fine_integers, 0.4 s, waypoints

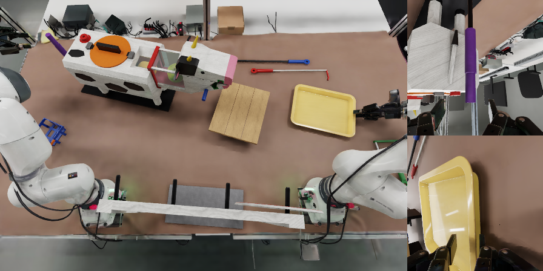R 401 -794 41, 21 76 -62, -18 -59 -79, 31. L 623 794 368, 38 -82 -42, 91 42 1, 59. Camera -85 10 1040, 35 2 -94, 0 -100 -2
40140,-79391,4079,-22156,3197,-1363,3090,62346,79405,36760,11281,17474,-7053,5900

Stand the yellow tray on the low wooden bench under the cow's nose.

40147,-77791,3479,-22214,3111,-1512,3026,62407,79408,36828,11297,17388,-7035,5864
